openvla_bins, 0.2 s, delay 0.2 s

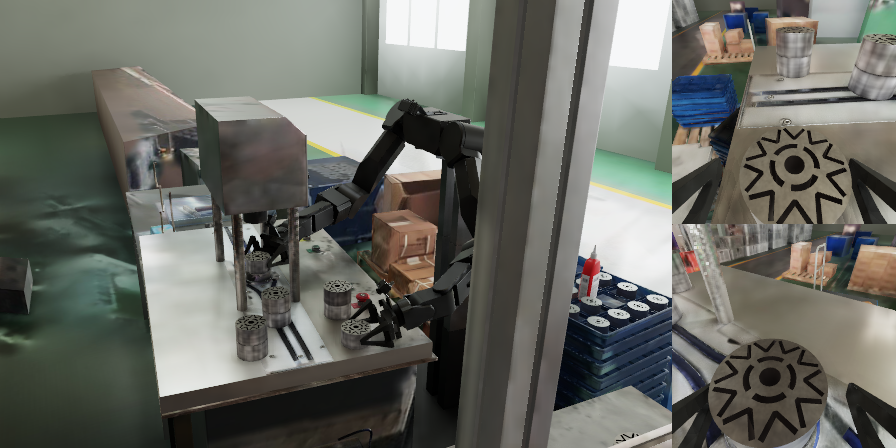R -240 109 1809, -57 52 -63, -80 -21 55, 99. L 56 262 1455, -93 33 -14, -25 -32 91, 99. Camera 780, 0 -94 -34

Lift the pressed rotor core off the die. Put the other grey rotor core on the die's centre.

128 128 128 128 128 128 253 128 128 128 128 128 128 253
